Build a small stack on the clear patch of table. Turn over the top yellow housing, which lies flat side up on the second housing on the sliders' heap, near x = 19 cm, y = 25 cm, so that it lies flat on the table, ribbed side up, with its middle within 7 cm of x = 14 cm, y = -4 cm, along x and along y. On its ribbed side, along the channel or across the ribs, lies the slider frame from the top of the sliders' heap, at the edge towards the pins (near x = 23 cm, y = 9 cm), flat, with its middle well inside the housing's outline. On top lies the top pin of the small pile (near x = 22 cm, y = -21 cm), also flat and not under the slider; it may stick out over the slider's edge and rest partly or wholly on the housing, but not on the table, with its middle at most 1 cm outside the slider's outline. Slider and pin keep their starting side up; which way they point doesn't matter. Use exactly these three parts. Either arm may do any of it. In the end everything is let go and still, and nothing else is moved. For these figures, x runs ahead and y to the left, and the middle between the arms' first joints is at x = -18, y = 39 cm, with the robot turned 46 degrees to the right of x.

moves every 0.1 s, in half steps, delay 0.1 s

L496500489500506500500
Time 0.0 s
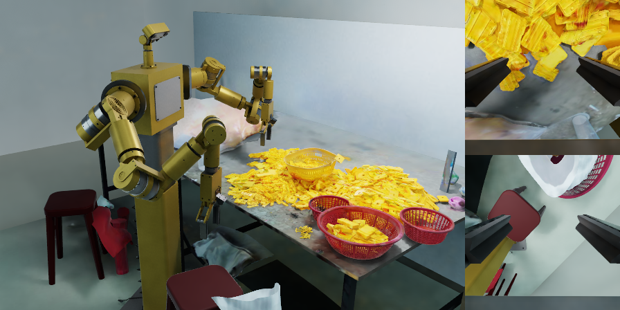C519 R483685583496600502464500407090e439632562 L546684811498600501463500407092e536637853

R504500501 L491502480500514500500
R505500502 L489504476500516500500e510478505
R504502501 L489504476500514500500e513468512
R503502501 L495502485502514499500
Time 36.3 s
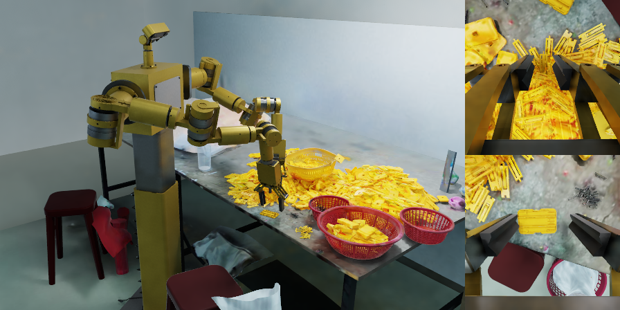C519 R545705668514597521581501442074e473606615 L549701700498596472400500508028e533625790

R519492476503512497500
R517494477501510497500 L499502498
R517494477501510497491 L501502497
R520494478502510495491 L501502497
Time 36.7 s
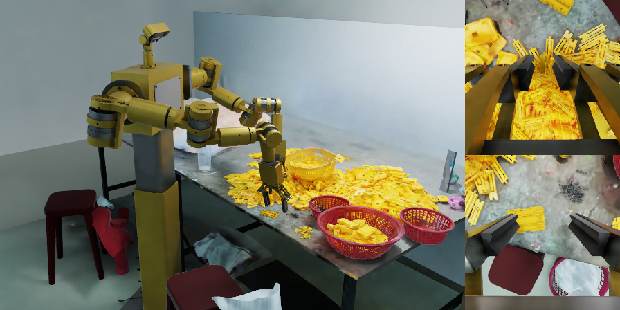C519 R548703664517596521576500435072e472606611 L549702700498596472400500508028e533625789

R519496476502510495493 L499504498
R516496475503510497500
R516496475503510497500 L499502498
R518496474501510497500 L499502498
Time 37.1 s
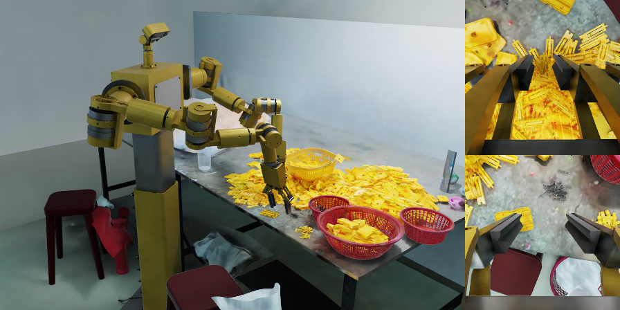C519 R552702659522595521571499430065e472607607 L549702700498596472400500508028e533626789

R514498480502508499500 L499502498
R515496484503508497490 L502504499
R518496479503508497490
R516496475501508497494
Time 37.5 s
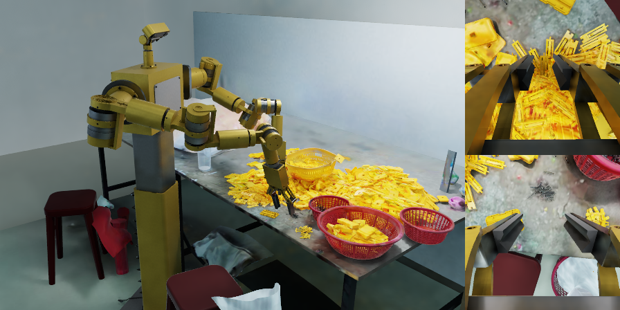C519 R556701655525594522567499426056e471607604 L549703700498596472400500508028e532626789

R517496477501510497500 L500502500
R520494478503510497500
R520496478503510497500 L500502500
R513498483501508497500 L499502498
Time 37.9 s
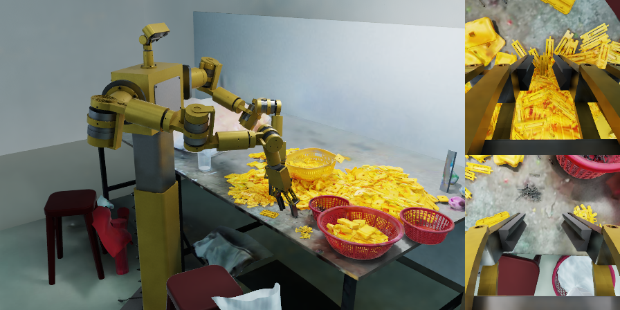C519 R560700651529593521562499421055e471607602 L549703700498596472400500508028e532626789

R513496483501508497491 L500504500
R516496479503510497491
R517496477503510497493
R516496475503510497500 L500504500
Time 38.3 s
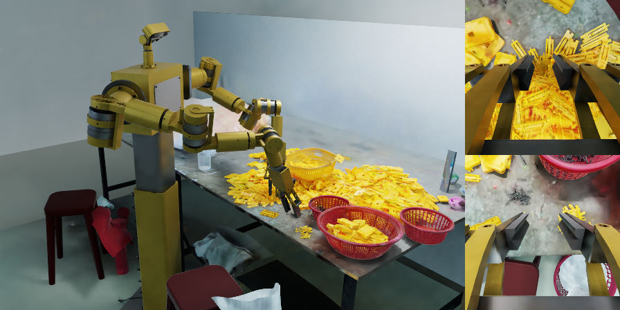C519 R563699647532592521556499417047e470607600 L548703700498596472400500508028e532626789

R519496476503510497500
R517496477501510497500
R513496483502508499500
R515496482503506497490e498510494 L500502500
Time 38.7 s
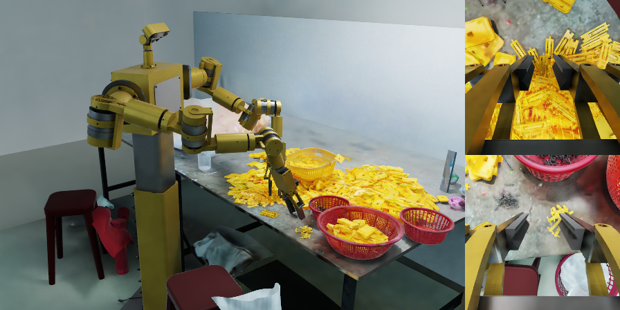C519 R566699643535591520551499414047e470607598 L548704700498596472400500508028e532626789

R518496480503510497490e497512492 L500504500
R515498477504510499494 L500504500
R516496479503508497500
R514498480501508497500 L500502500
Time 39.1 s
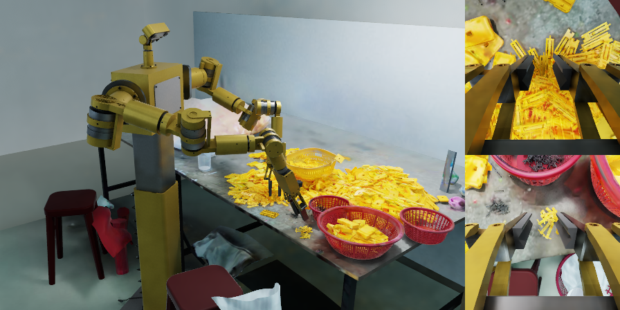C519 R570698638539590520545500411037e469608597 L548704700498596472400500508028e532626789

R513498483501508497500
R512496485501508497500 L500502500
R510498486502506499500
R509502490502504499500 L500504500
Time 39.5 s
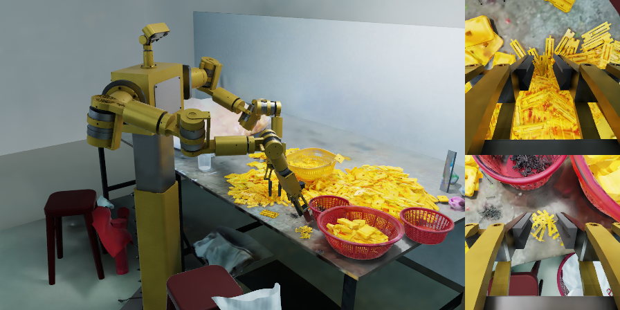C519 R573697635541589518540501408037e469608596 L548704700498596472400500508028e532627789

R508506493502504499500 L500504500
R506508493
R504510494501504497500 L500502500
R504508494 L500504500
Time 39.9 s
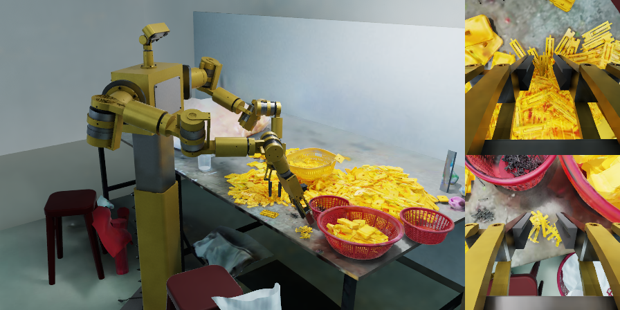C519 R575698634543588518537501407037e469609596 L548705700498596472400500508028e532627789

R502510493
R501506496
R500504500
R500506500 L500502500
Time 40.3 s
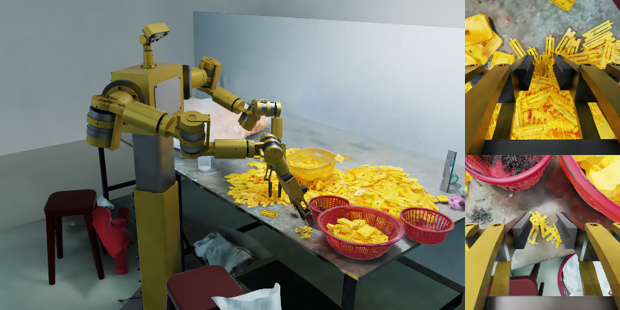C519 R575700632543588518537501407037e469610596 L548705700498596472400500508028e532627789

R500506500
R500506500
R500506500 L500502500
R501506502
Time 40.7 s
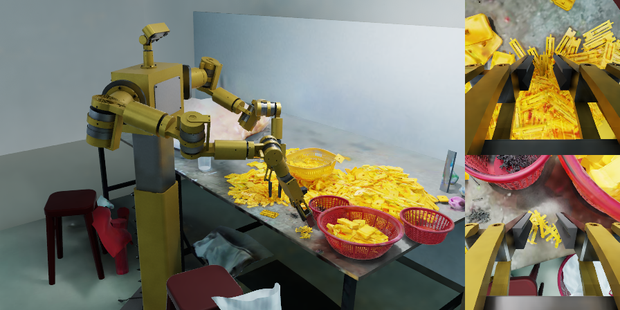C519 R575701632543588518537501407037e469610596 L548706700498596472400500508028e532627789

R501506502
R498504501
R498504501 L500502500
R500506500
